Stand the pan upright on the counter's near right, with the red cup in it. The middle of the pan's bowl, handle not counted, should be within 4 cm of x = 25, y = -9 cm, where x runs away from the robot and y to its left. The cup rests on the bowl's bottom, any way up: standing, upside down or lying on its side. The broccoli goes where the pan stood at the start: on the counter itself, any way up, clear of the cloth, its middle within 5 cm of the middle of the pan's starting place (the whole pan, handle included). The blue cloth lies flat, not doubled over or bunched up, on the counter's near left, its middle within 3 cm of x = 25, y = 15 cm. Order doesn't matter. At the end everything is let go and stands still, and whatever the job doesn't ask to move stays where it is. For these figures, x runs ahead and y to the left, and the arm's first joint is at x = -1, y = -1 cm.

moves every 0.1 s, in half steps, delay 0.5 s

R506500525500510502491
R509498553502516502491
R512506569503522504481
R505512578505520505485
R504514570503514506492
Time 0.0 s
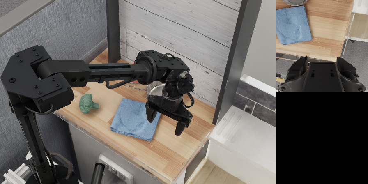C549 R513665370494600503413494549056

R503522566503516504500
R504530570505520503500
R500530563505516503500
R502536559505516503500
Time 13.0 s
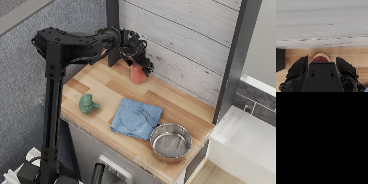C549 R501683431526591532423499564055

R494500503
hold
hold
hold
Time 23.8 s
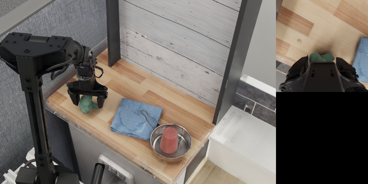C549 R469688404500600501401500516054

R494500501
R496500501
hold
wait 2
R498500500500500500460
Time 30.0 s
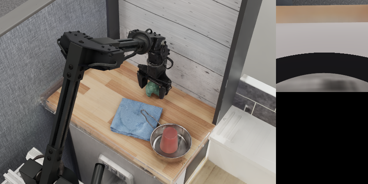C549 R509688415500600500421500562055

hold
hold
R500474500
R500450500
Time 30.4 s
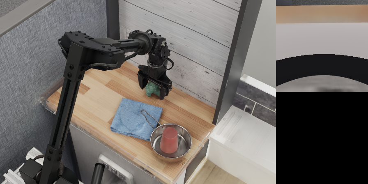C549 R510689415500600500421500562055

R490430491500504500500
R486414486502506500500
R474436476502520500484
R462466468502534500484
R455486461500538500481
R453492463502536498489
R453500461502536500495
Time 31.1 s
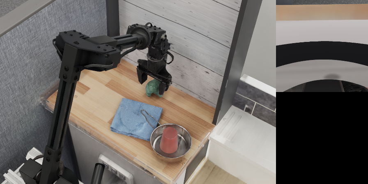C549 R509680413500600499421500562055

R451504464502534500500
R452522470500528500500
R460534476500520500500
R473526486500510500500
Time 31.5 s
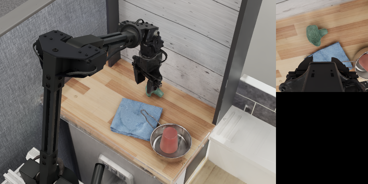C549 R503674406499600499440500580033

R483524495
R488530500
R488532498
R488530498
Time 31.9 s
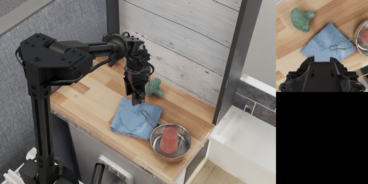C549 R496678398500600500461500592030

R490524500
R490516502
R490516500
R490516502
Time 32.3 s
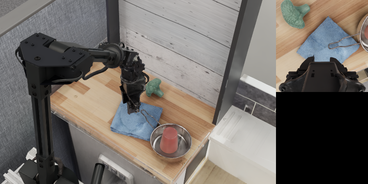C549 R494683397501600501464499593030

R490516502
R490516502
R490514502
R490508502
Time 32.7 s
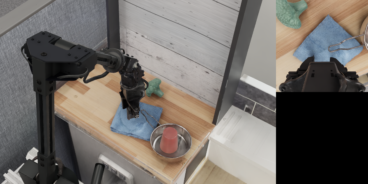C549 R494687396501600501464500593030

R492504501
R492504501
R490502502
R490502502
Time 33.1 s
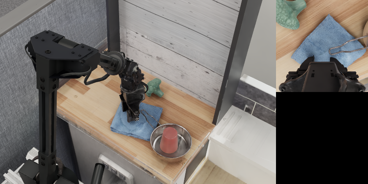C549 R494690396501600501464500593030

R492504501
R492502501
R494502501
R496502499
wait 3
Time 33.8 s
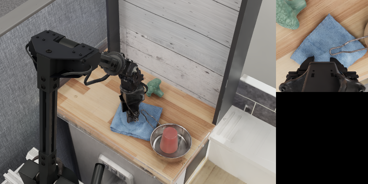C549 R494690397501600501464500593030

R479500510500506500500
R461500521498510500500
R444500530498510500500
R439500533500512502500
R437502533500512502500
R437502535500512500500
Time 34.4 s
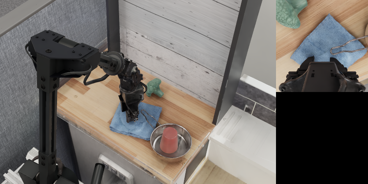C549 R493690397501600501465500594030

R435500537500514500500
R441502532498512500500
R461500521
R470502515498504500500
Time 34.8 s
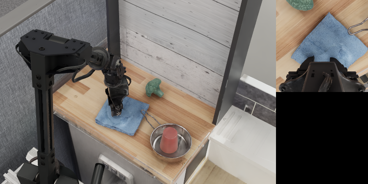C549 R483690402501600501476499597030

R470502517498508502500
R470500517498506502500
R474500515498504500500
R482502511500504500500
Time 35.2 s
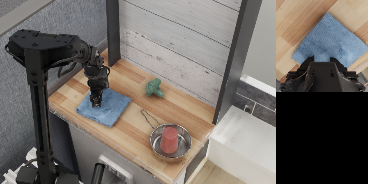C549 R472690409501600502486498599030

R485500509
R485500509498504500500
R485502509
R485502509498502500500
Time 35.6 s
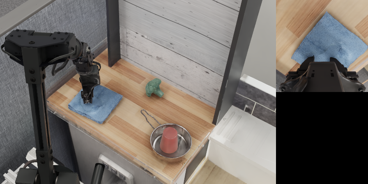C549 R467690412501600502491499600030

R486500511500504500500
R491502506
R494502503
hold
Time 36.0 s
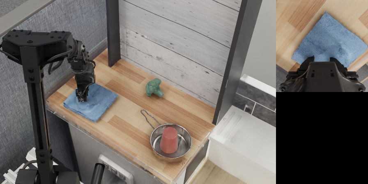C549 R464690414501600501494499600030

hold
hold
R500478502
R502456502
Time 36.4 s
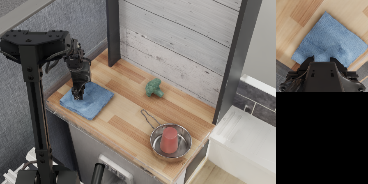C549 R461690415501600502496498600030

R505426493500500502512
R510400490506500501511
R512406488508500501521
R515428481506502501515
R512458488506502499508
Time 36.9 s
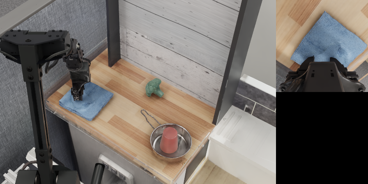C549 R461690414501600498495502600030

R508478499
R508490499
R508490501
R508490501
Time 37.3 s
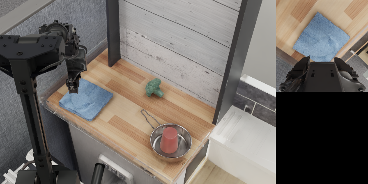C549 R460676411500600498495502600051

R506492499
R504496499
R504498499
hold
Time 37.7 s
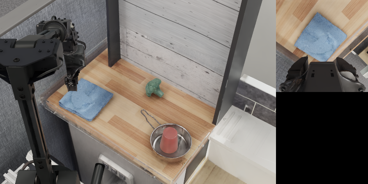C549 R460673410500600499495501600055

hold
hold
hold
hold
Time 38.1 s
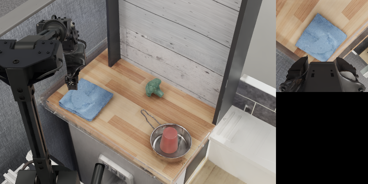C549 R461672410500600501495500600055

hold
hold
hold
hold
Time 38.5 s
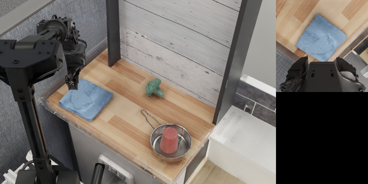C549 R461672410500600501495499600055

hold
hold
hold
hold
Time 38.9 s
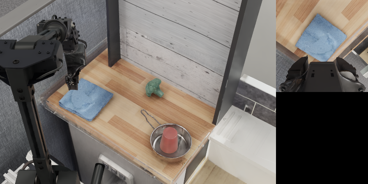C549 R461672410500600501495499600055

hold
hold
hold
hold
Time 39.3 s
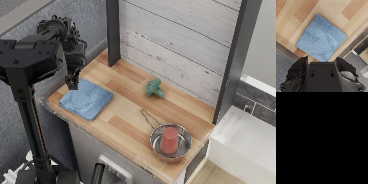C549 R461672410500600501495499600055

done
